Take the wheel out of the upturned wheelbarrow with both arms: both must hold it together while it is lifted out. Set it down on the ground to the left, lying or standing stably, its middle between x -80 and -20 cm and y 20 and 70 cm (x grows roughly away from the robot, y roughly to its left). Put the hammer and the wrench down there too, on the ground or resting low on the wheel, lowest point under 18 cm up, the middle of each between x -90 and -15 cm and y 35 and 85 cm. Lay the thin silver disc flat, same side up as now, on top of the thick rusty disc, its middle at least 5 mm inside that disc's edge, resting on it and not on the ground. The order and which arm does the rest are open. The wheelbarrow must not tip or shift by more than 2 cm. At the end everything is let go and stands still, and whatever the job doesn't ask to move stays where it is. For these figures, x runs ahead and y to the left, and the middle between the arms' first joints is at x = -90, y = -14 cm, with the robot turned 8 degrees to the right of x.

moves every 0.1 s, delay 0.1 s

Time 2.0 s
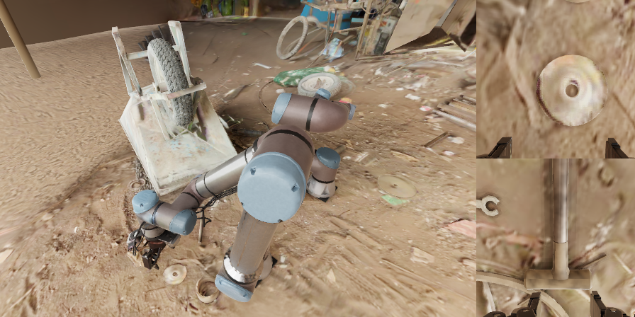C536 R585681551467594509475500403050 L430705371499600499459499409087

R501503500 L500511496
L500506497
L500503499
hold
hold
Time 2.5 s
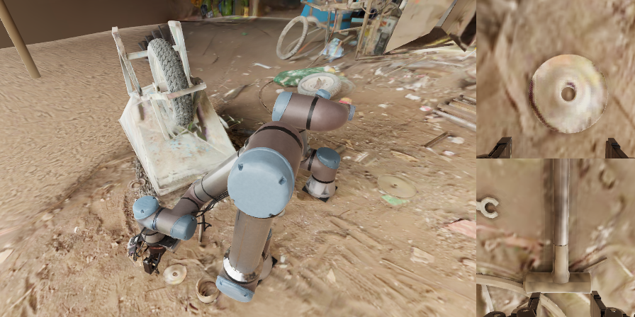C536 R585682551467594508476500403050 L430709370500600499459499409087

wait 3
R501504499 L503505496
R503509499 L505510492
R506517499 L508516488
R509525499 L509521486
R512534498 L509521488
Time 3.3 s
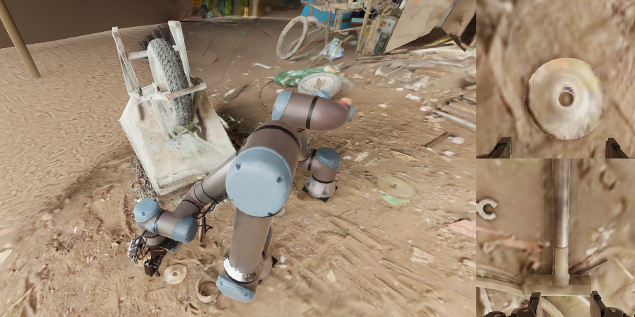C536 R586684550467594508476500403050 L431711368500600499459499409087

R514540498 L507520490
R513543498 L507515493
R512544498500501500500 L506511495
R510542498 L506507496
R507539499 L505504497
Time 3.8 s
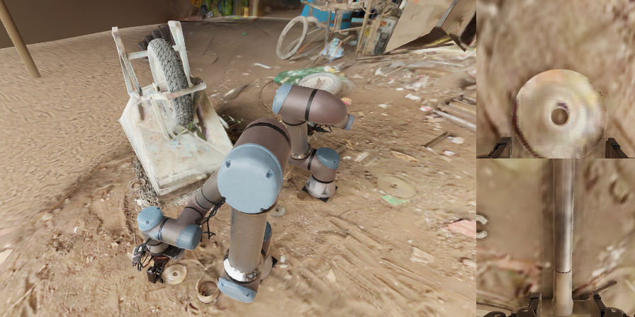C536 R590696550467594508476500403050 L433717365500600499459499409087

R505534499 L505502497
R503530499 L505501498
R502524499 L505500498
R501519500 L505499498
R501513500 L504499498
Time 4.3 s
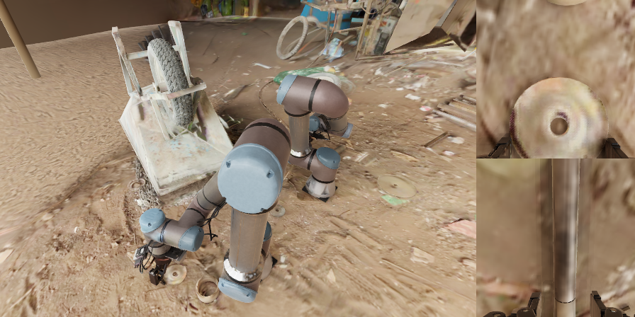C536 R591706550467594509475500403050 L435718364500600499459499409087

R501508500 L502499499
R501504500
R501502500
hold
hold
